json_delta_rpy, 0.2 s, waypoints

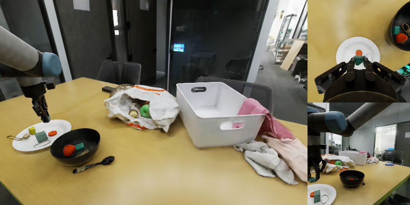R 470 340 101, 1 -4 -100, -66 -75 2, 27. Camera 115 -322 454, 83 34 -44, 37 -93 0

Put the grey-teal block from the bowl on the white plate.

{"arm": {"position": {"x": 4.4, "y": 47.6, "z": -22.1}, "rotation": {"roll": 2.6, "pitch": 1.5, "yaw": -3.0}, "grip": 0.00}}
